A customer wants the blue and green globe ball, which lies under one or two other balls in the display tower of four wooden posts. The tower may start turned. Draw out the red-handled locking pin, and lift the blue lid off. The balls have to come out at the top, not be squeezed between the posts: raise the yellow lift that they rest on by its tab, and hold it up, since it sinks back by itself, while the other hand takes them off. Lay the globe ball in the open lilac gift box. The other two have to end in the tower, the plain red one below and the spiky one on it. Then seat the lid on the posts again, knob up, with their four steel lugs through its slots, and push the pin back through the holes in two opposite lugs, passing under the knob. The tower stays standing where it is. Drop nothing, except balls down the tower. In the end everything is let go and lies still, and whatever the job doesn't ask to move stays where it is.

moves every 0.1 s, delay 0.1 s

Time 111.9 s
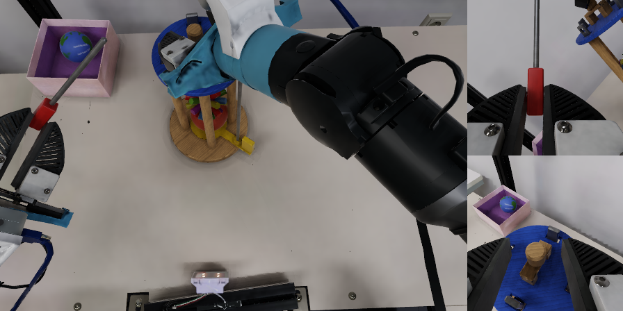C571 R489582321449553568579499561052 L444589294535491593566573483015

R522493470504500503500 L494501513506500521490
R518498476503500502500 L496501509505500517490
R517501476508499505500 L496501509505501518490
R519504473512498508500 L495502510505500520490
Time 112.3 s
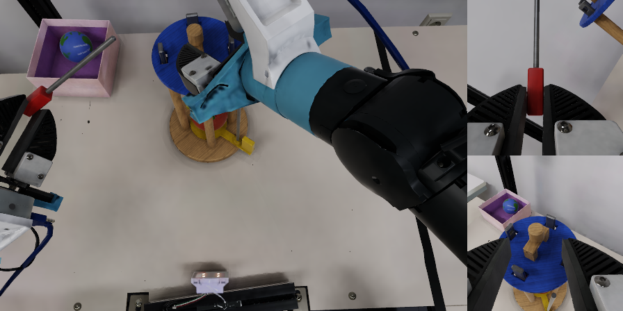C571 R496579312447547570579499561052 L441590298535494594551585487015

R514506479510499507500 L496501508504501516490
R515508478511499507500 L496502509504501517490
R517511475512498509500 L496502511504502519490
R513510480509498507500 L497502508504502516490
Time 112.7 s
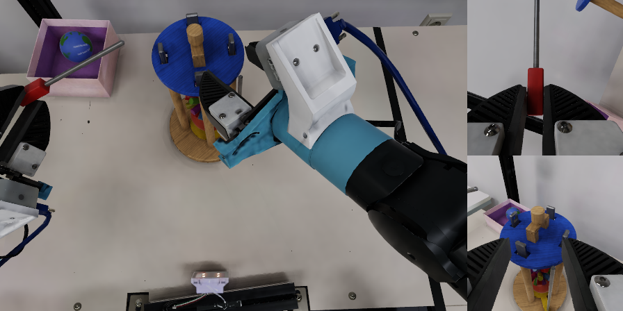C571 R501581305442534574579499562052 L439590302535496593537593491015

R511515481509498507500 L498502509504503517490
R511518483509499506500 L499503510504503517490
R512519486508499505500 L499502510504503515490
R510519491505500504500 L501503509503503513490
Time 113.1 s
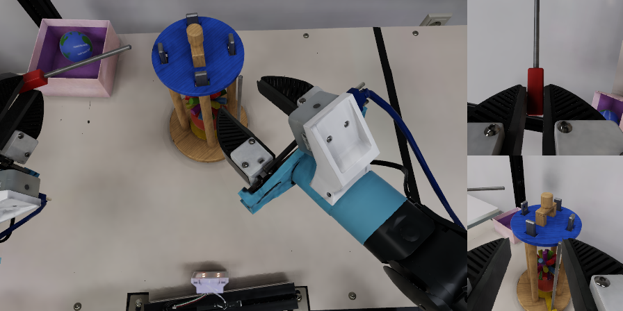C571 R505587296437520575576498565052 L437590306538498593517598495015

R507517495503500504500 L502503508502503511490
R505517496503500503500 L503503507502503509490
R504515497 L503504505502503508490
R504514498501500501500 L503503504501503507490
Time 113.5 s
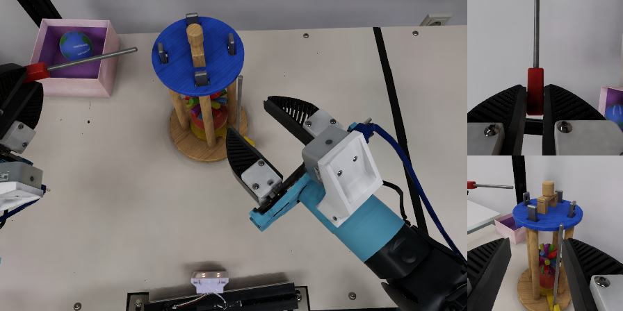C571 R506592294435514575575499566052 L437590309540500592507600497015

R503511500 L503502502501502505490
R503512501 L505503502501502504490
R502514501499501500500 L507504503500501503490
R502516501 L508503504500501503490
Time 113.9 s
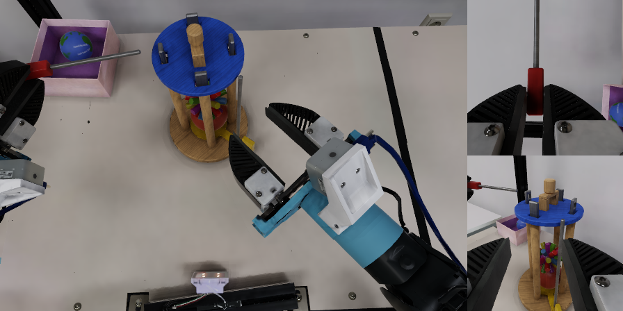C571 R507593293434511575575499566052 L438591310542501591502600498015

R502514502 L506502504
R501511503 L503503504
R501509503 L503504503
R501508503 L502503502
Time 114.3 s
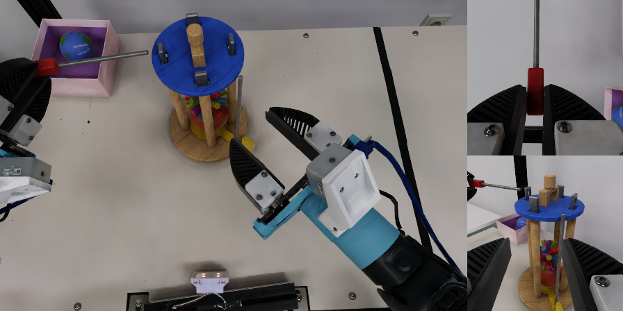C571 R507595293434510575575499566052 L439591311543500590501600499015

R501508502 L501503501
R501509502 L500503501
R501508502 L501503501
R501506501 L501503500
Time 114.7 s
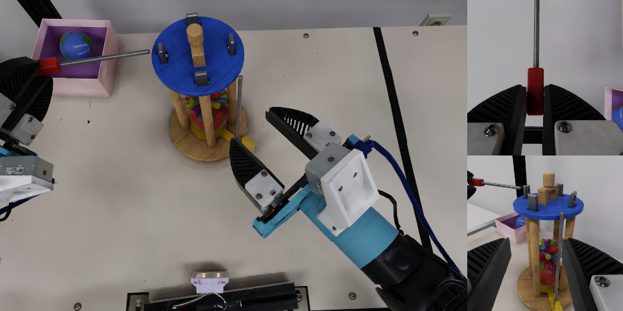C571 R507596293435512575576500565052 L440591311543501590501600499015

R500503500 L500502500
hold
hold
hold
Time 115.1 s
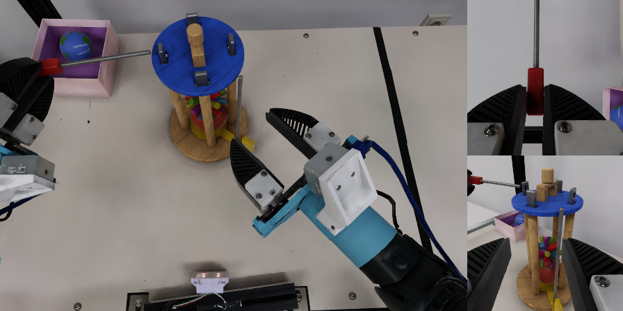C571 R507596293435512575576499565052 L440592311542502591500600498015

hold
L503500500
L504500501500502500490
L505500501
L505499501
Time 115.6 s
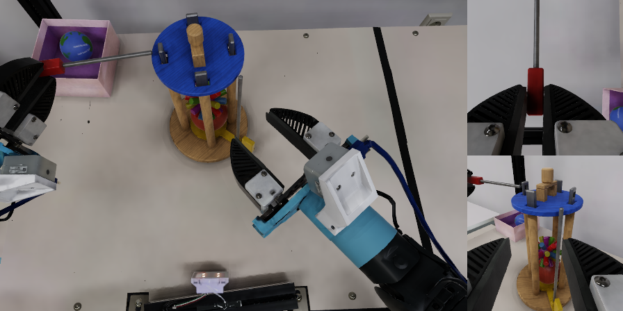C571 R507596293435512575576499565052 L440592312543502590501600498015

L504499501
L502500501
hold
hold
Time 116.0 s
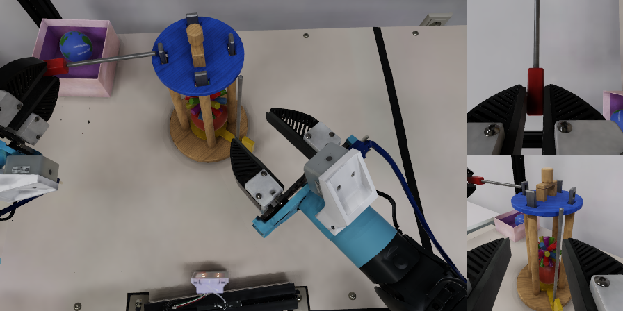C571 R507597293435512575576499565052 L441592312544502590500600498015

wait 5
L501500500
L502500500
L504500500
L505500501
L506500501
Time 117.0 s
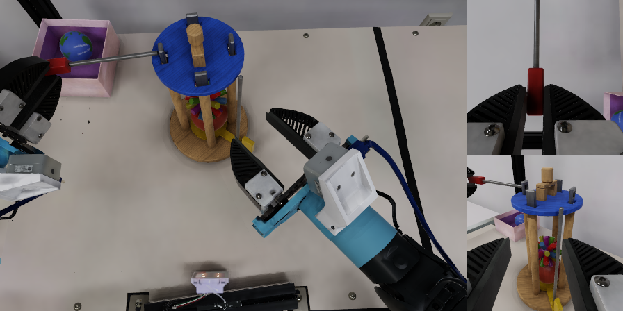C571 R507597293435513575576499565052 L443592312544502590500600498015

L506500501
L507500501
L507499501
L506499501
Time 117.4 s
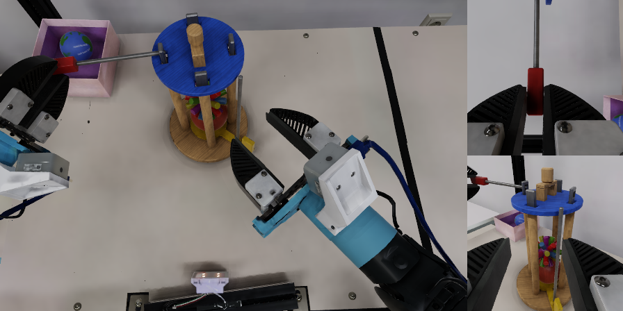C571 R507597293435513575576499565052 L445592312544502590500600498015

L506499501
L507499501
L507499501
L507498501
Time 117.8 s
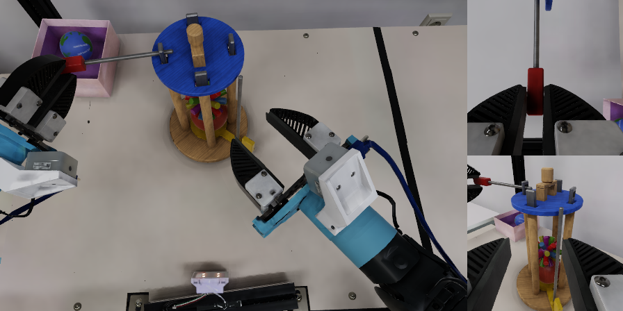C571 R507597293435513575576499565052 L448592313544502590500600498015

L507499501
L507499501
L507499501
L507499501
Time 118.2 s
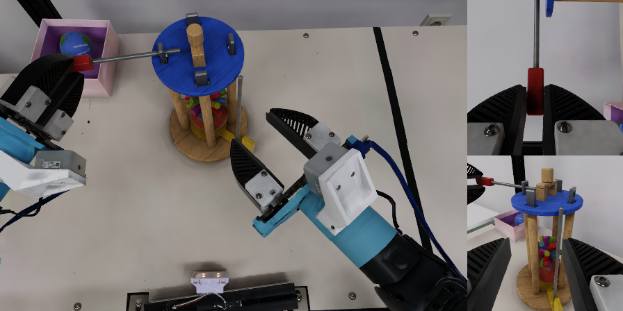C571 R507597293435513575576499565052 L450592313544502590500600498015

L507499501
L507499501
L507499502
L507499502
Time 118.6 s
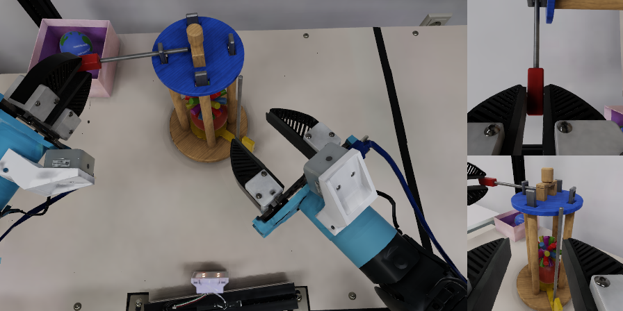C571 R507597293435513575576499565052 L453592314544502590500600498015

L507499501
L508499501
L507499501
L507498502
